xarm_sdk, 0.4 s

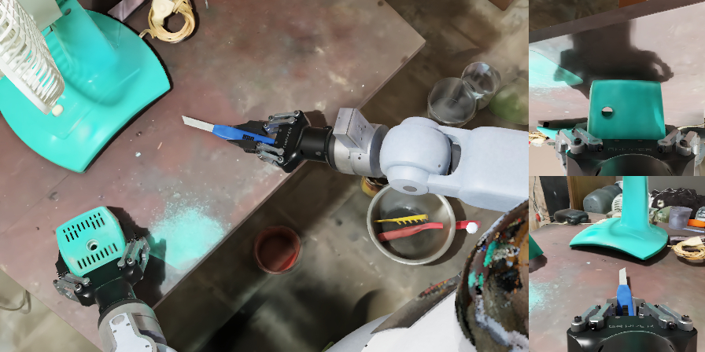R 498 -62 20, 74 50 -44, 57 -82 2, 21. L 485 205 50, 84 -14 -52, 16 99 -1, 91. Camera 76 201 1218, 27 -20 -94, -60 -80 0
right.set_servo_cartesian([498.2, -61.9, 20.3, 177.9, -63.6, 36.6])
right.set_gripper_position(174)
left.set_servo_cartesian([484.9, 205.2, 50.2, -179.3, 58.5, 171.4])
left.set_gripper_position(748)

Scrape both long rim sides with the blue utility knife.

right.set_servo_cartesian([494.6, -58.0, 11.1, 178.7, -63.7, 36.5])
right.set_gripper_position(0)
left.set_servo_cartesian([485.5, 205.9, 43.0, -179.3, 58.7, 171.3])
left.set_gripper_position(410)
